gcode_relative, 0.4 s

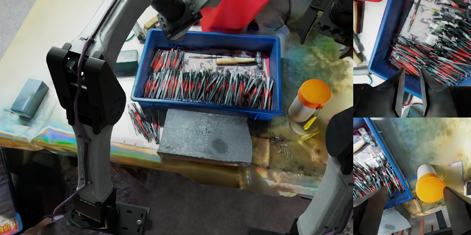R 451 -239 216, 38 -16 -91, -39 -92 0, 86. L 490 116 176, 36 -35 -87, -88 -45 -18, 24. Camera -6 -10 693, 42 15 -90, 18 -98 -8

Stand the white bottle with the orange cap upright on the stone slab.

T1 G91 G1 X-33.1 Y-6.5 Z-23.9 A0.7 B2.4 C10.2 S87.0
T2 G91 G1 X-60.4 Y77.6 Z18.7 A-2.8 B4.7 C23.6 S24.1
